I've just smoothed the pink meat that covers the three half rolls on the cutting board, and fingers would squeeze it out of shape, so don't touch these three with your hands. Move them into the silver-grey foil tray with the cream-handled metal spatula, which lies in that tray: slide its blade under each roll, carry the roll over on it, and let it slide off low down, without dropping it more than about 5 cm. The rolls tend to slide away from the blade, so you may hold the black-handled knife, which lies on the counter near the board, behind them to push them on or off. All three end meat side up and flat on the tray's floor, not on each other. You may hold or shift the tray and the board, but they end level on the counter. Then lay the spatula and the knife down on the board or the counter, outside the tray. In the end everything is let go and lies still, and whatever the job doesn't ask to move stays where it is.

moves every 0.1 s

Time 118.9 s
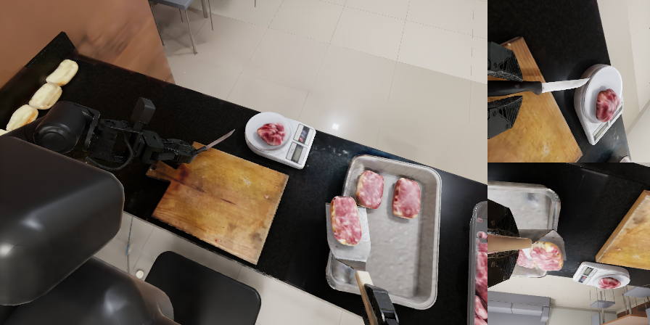C562 R559651254507560580508420559015e500581151 L460677350572565523549475416020e337626306

R513498490498505501490
R513499490498506500490
R512499490498505500490
R510499491498504500490
R510499491498504500490
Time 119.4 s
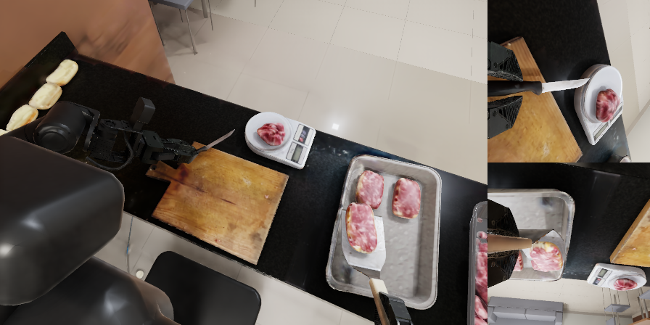C562 R565650251514562577513421560015e499579151 L460677350572565523549475416020e337626306

R509499492498504501490
R509499493499504501490
R508500494499503500490
R507500494498503500490
R507499494498503500490
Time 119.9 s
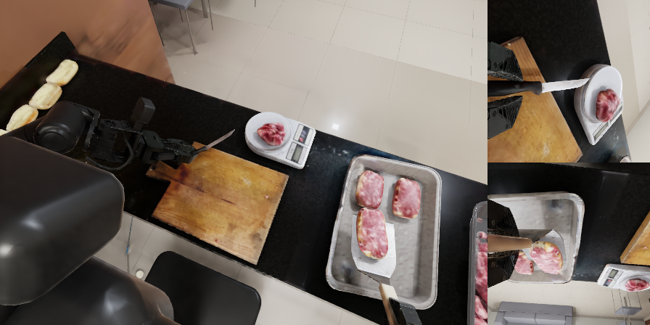C562 R569649248518563575517423561015e499578151 L460677350572565523549475416020e337626306

R506499495499503500490
R505500496
R505500496499502501490
R505500496
R504500497
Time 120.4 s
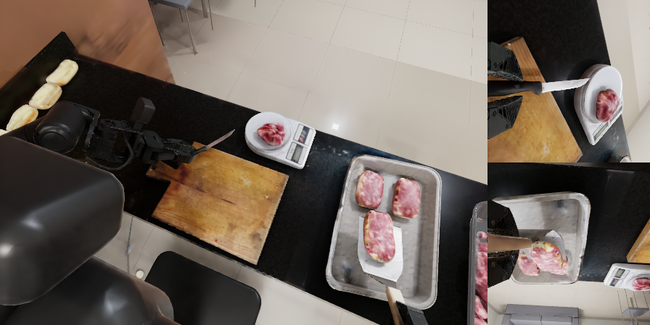C562 R571648247520564574520423561015e498577151 L460677350572565523549475416020e337626306

R504501497499501500490
R504501498
R503500498499502500490
R503500498
R502500497
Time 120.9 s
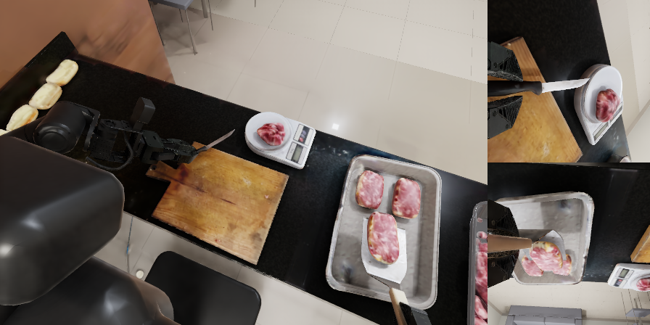C562 R573648246521565573521424561015e498576151 L460677350572565523549475416020e337626306

R502501497
R503501497499501501490
R503500498
R503500498499501500490
R503501498
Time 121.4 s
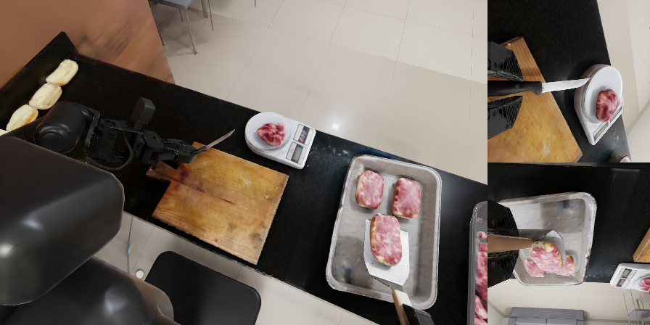C562 R574648245522565573522424561015e499576151 L460677350572565523549475416020e337626306

R502501498499501500490
R503501497
R503500497500502500490
R502500497
Re502494500
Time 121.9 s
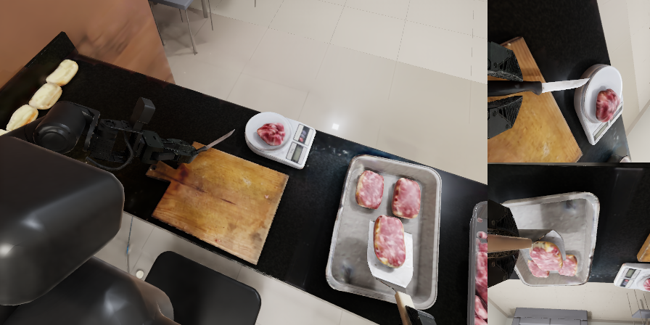C562 R575647245524565572523424561015e498576151 L460677350572565523549475416020e337626306

Re503494501
R499502499
hold
hold
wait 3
R502505504497499501490
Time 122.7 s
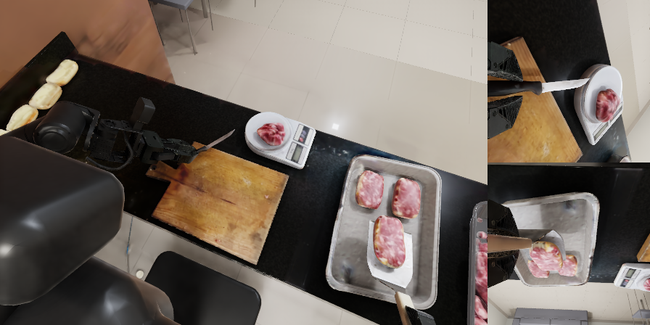C562 R575648244523566571523425562015e499574151 L460677350572565523549475416020e337626306

R504508508495499502490
R504509511494499502490
R503507509495499502490
R503502510494499502490
R505499512491499503490
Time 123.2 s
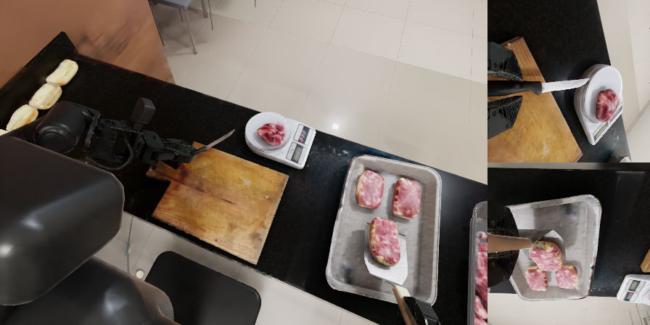C562 R577651249520574564527433569015e508572153 L460677350572565523549475416020e337626306

R505498515491499503490
R503499511494499502490
R503496509494499502490
R504493509492499502490
R505491513492499502490
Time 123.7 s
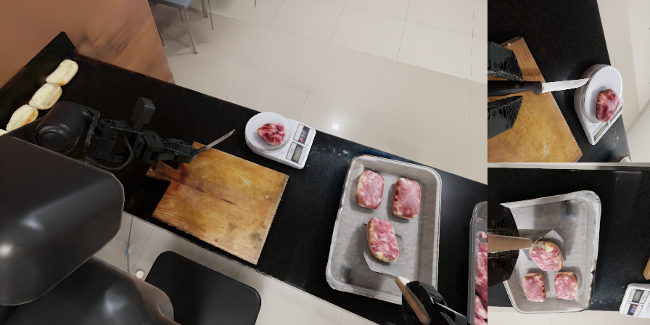C562 R579649254515583553530445578015e518569157 L460677350572565523549475416020e337626306

R503493510494499501490
R504493510494499501490
R504493510493499502490
R505491512493499502490
R506491511492499502490
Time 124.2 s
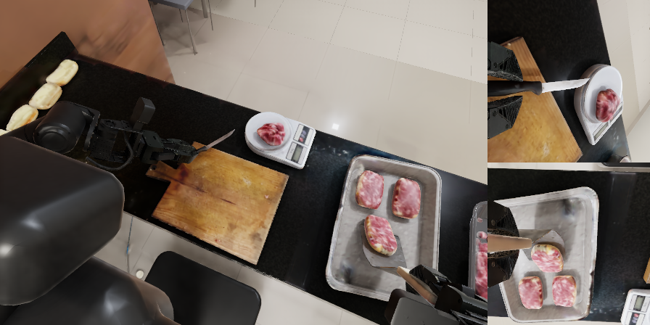C562 R580646259511590543532456584015e527567162 L460677350572565523549475416020e337626306

R506492510493499501490
R506492511493500502490
R506492510492500503490
R506490512492499502490
R505492510493499502490
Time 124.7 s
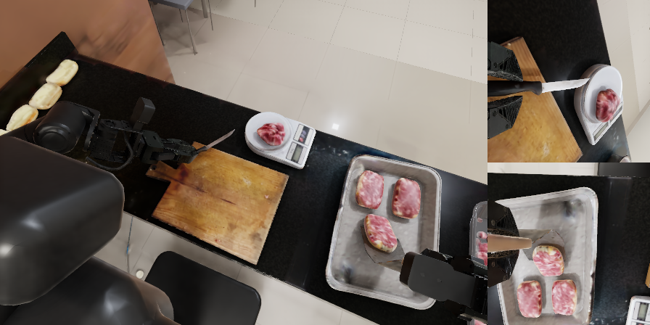C562 R582642264506595530534469589015e538567169 L460677350572565523549475416020e337626306

R504492509493499502490
R505492507492500502490
R501494500495500501490
R498498491
R497499484
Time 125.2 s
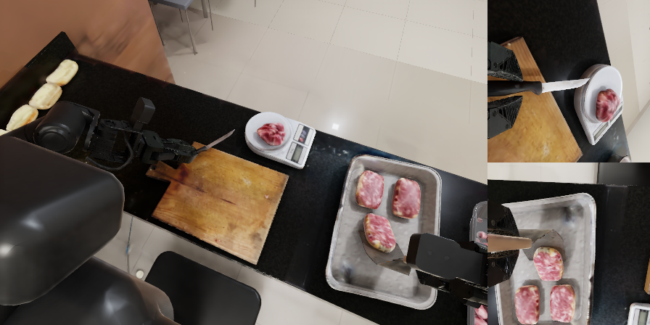C562 R582640265503597523534477591015e542567173 L460677350572565523549475416020e337626306

R497499483
R496499483499500500490
R496499483
R497499483498501500490
R499499489
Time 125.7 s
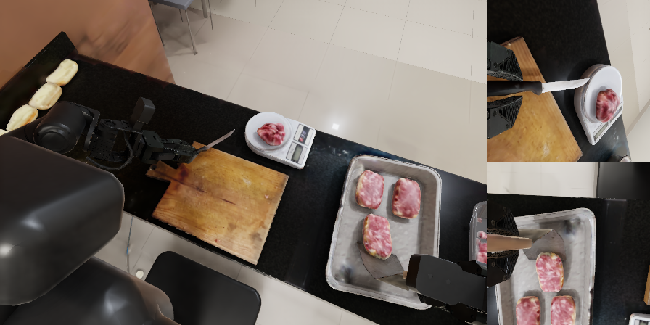C562 R580639257503598521534479592015e537565169 L460677350572565523549475416020e337626306

R498500489
R497500486
R497499484
R498499486
R498499487
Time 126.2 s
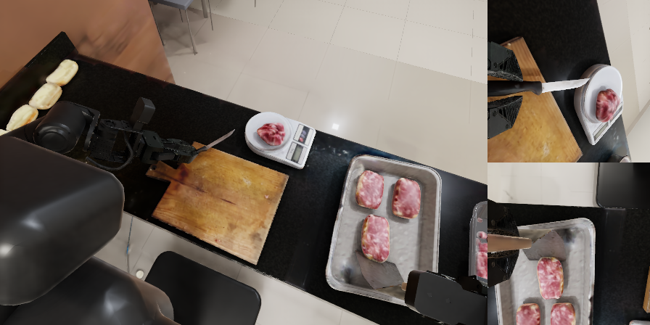C562 R577639252503598521534479592015e533564165 L460677350572565523549475416020e337626306

R498500488
R498500489
R499500489
R499499490
R500499491
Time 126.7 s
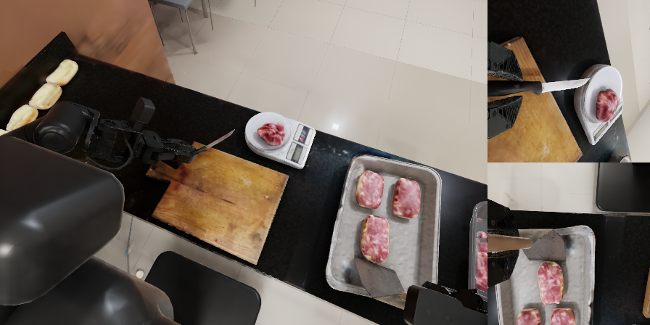C562 R576639248503598521534479592015e528564163 L460677350572565523549475416020e337626306

R499500491
R500500492
R500499493
R500499493
R500499493
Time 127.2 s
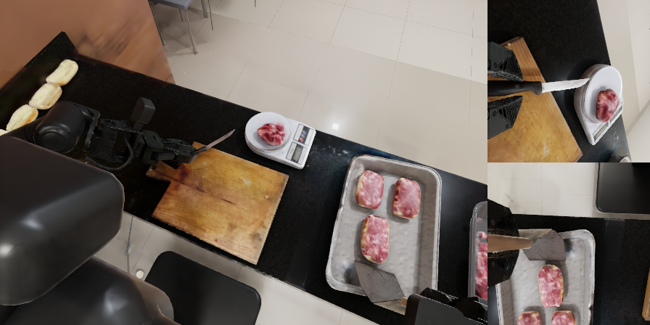C562 R575639245503598521534479592015e526563162 L460677350572565523549475416020e337626306

R500499494
R500499495
R500499495
R500498495
R500498495
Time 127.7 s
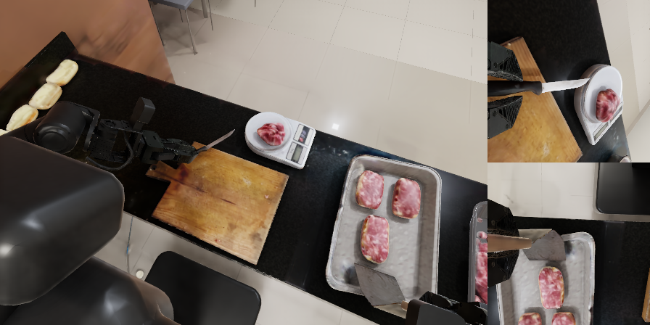C562 R574638244503598521534479592015e524563161 L460677350572565523549475416020e337626306

R500499495
R500499495
R500499495
R500499495
R500499496
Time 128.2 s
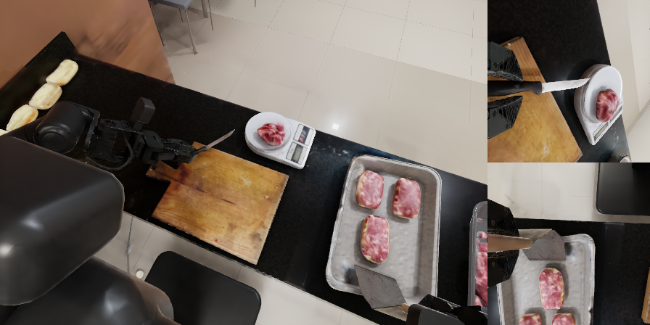C562 R574638243503598521534479592015e523563160 L460677350572565523549475416020e337626306

R500499496
R500498495
R501498495
R501499496
R501499497
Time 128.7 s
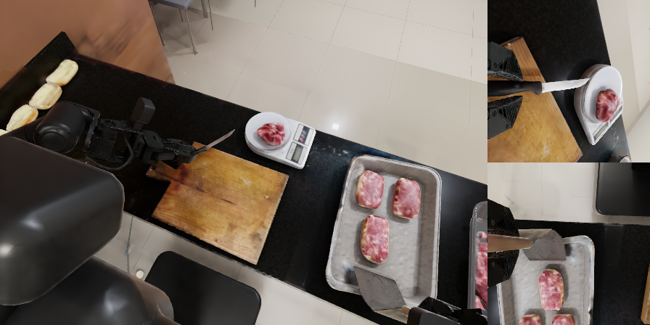C562 R574638242503598521534479592015e522563160 L460677350572565523549475416020e337626306

R502499497
R501500498
R502500498
R501500498
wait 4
R499494498502500499490
R498489495503500499490
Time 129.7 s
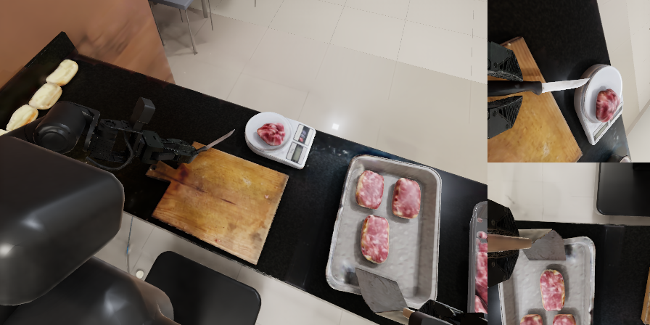C562 R573636241503598522534478592015e521563159 L460677350572565523549475416020e337626306

R499486494504500499490
R499486494503500499490
R499486494503501498490
R499489496503501499490
R497489497503500499490
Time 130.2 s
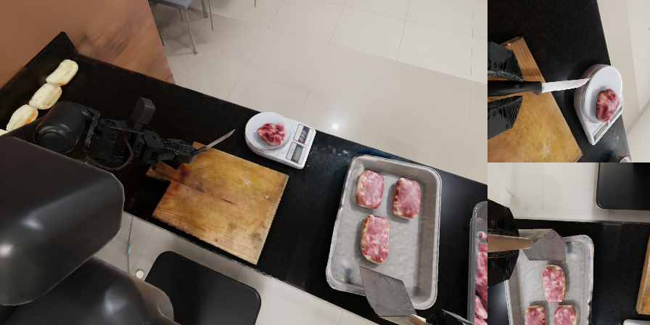C562 R572630238505596527533473590015e514564156 L460677350572565523549475416020e337626306

R496488496504499498490
R496490497503499499490
R494495500503499499490
R491497502504498499490
R488500503504497499490
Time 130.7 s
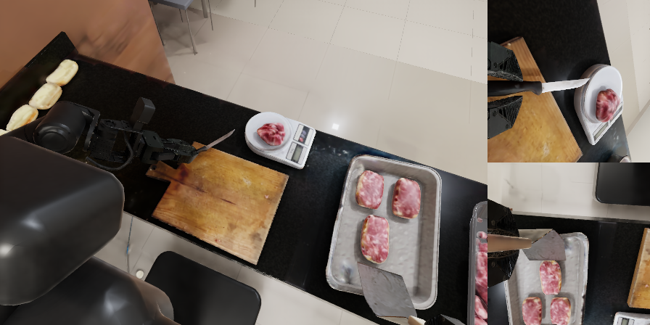C562 R570627237506595532530468590015e509565154 L460677350572565523549475416020e337626306

R487502505503496499490
R486504506503496499490
R486504506504496499490
R486504506504496500490
R486503506503496500490
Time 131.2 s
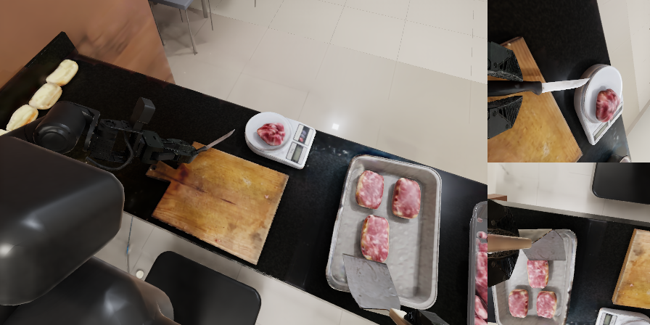C562 R562629240505592538522462590015e504568153 L460677350572565523549475416020e337626306

R486503506503496499490
R487503506503497499490
R488504506504497500490
R487504507504496500490
R487504507504496500490
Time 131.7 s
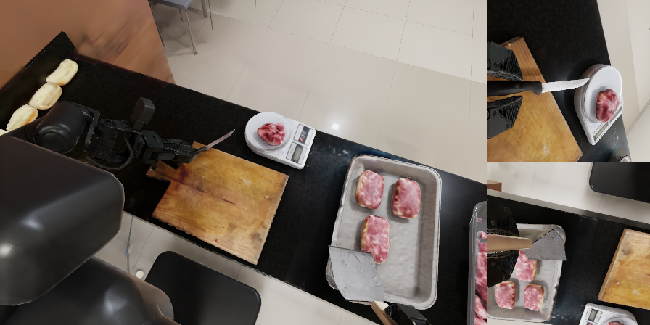C562 R556630243504590544516456589015e501571152 L460677350572565523549475416020e337626306

R487504508504495500490
R487505507503496500490
R486504507503496500490
R487504507504496500490
R488504508504496500490
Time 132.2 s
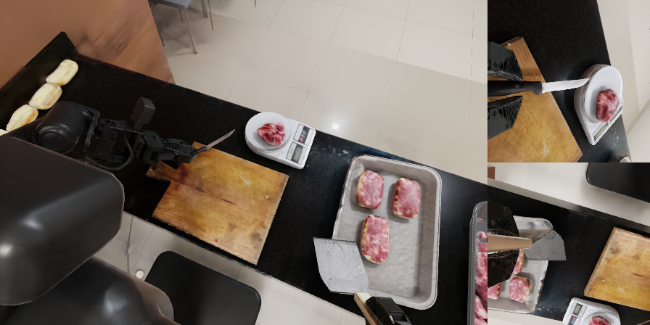C562 R550633247501587549509451587015e498575151 L460677350572565523549475416020e337626306

R488504508504496500490
R487504509504495500490
R487505509504496500490
R487505509504496500490
R487504509504495501490
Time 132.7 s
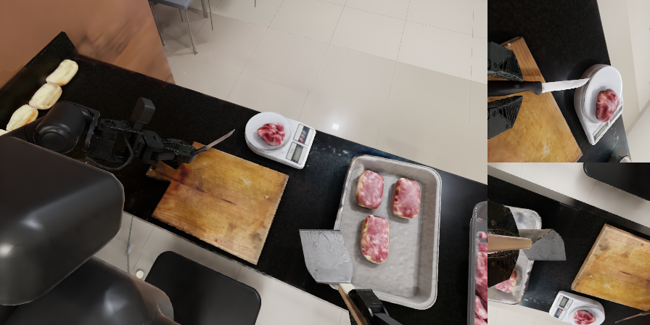C562 R544635250497584554501446584015e497579151 L460677350572565523549475416020e337626306

R488504509504496501490
R489505509504496500490
R488505509504495500490
R488505510504495501490
R488506510505496501490
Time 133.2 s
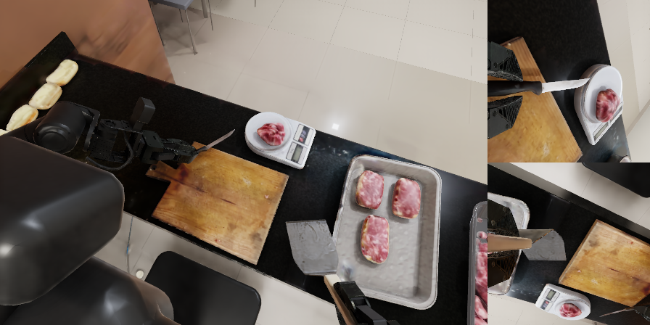C562 R539638254493581559495441581015e497583151 L460677350572565523549475416020e337626306

R487506510505495501490
R488506510505495501490
R490505510504496501490
R490506510504496501490
R489507510505496501490
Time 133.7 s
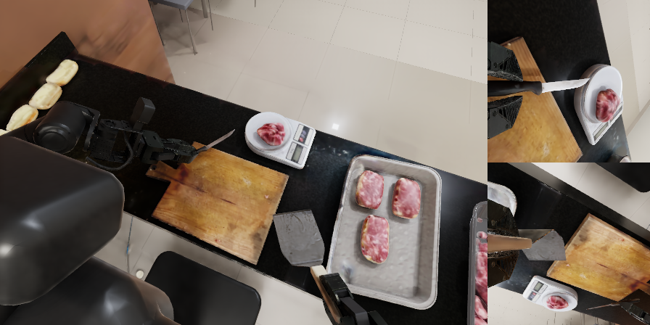C562 R533642259488576563489435576015e498589152 L460677350572565523549475416020e337626306

R489507510505496502490
R490507510505496502490
R490507510505495501490
R490507510505495501490
R491506510504496501490
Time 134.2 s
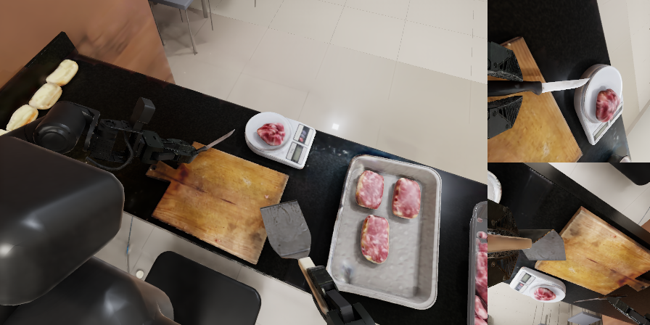C562 R529646263482571568485430570015e499595153 L460677350572565523549475416020e337626306

R491506510504496502490 L499500499
R490507511505496502490 L499501498501500501490
R491507511505496502490 L499501498
R490506511505496502490 L499501497
R491507511504496501490 L499502496501500500490
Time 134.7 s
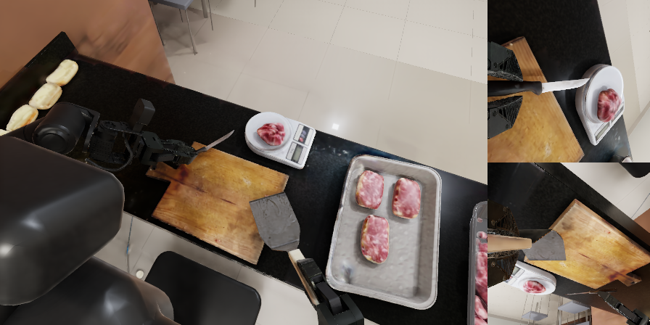C562 R525650267476566571482425564015e501601155 L459677349572566524549477416020e337626305

R491507511504496501490 L497503494503499501490
R491506512504496502490 L495505490503498502490
R491506512504496502490 L495506486503499503490
R491506512504496502490 L495506486503499503490
R492506512504496502490 L495505486504499502490
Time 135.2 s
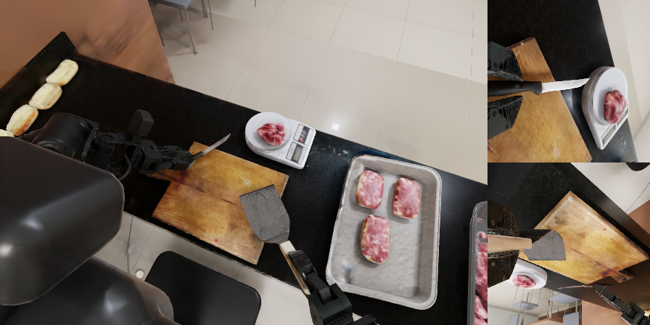C562 R521654272470562573479421558015e504607158 L457679346568566531553485416020e335626302

R492506511504496502490 L495505487504499502490
R492506511504496502490 L495507486503499503490
R492507512503496501490 L495506487503499503490
R492507512503496501490 L496506486503499502490
R492506512503497502490 L496506487503499502490
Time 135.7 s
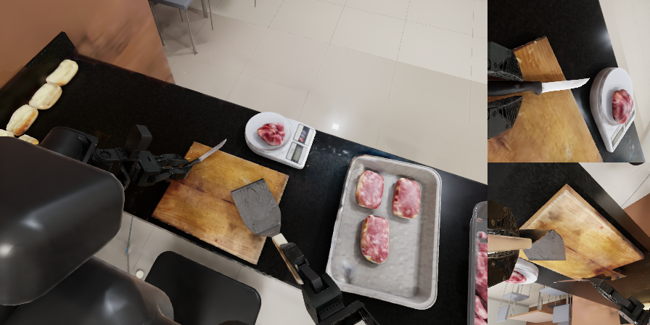C562 R518658277465558574477418553015e508612161 L454681341565567537555493417020e333626299

R493506510502497502490 L495506487502500502490
R493505510502497501490 L496505489502500502490
R493504509502497501490 L496505490502499502490e499505490
R493503508502497501490 L497504490502499501490e500505490
R496502505 L499502493
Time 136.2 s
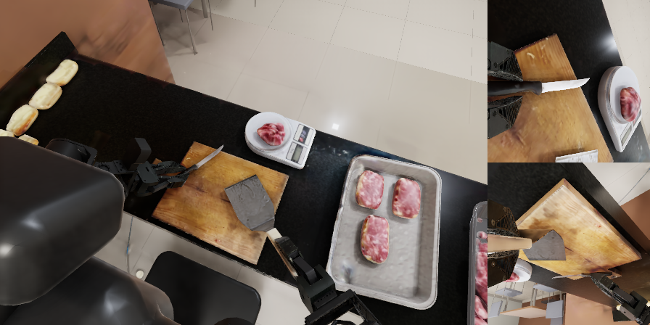C562 R515662281461556574476417550015e510616164 L452683337562567541556499417020e332627295

R496502505 L499503496
R496502505501499501490 L500504498
R495502506502498501490 L500504498
R496502506 L500504498500500501490
R496502505 L500504498
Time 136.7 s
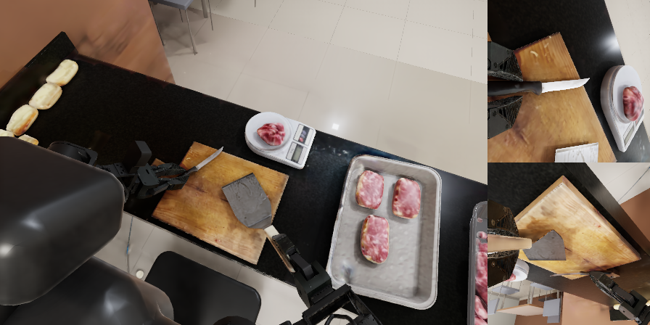C562 R514664283460555573475416549015e512618166 L452685336561567541557499418020e332627294

R497501504501499501490 L500503499
R497501504e507500502 L500503500
R497501504501498501490 L500503499
R496501503 L500503498
R497501503 L500503498
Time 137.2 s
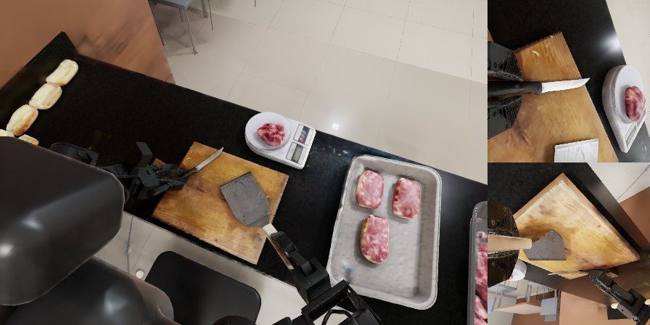C562 R513665285458554573475416548015e513619167 L452686336561567542557500418020e332627294

R497501503 L500503498
R498500502 L500502498
R498500501
R498500501
R498501502
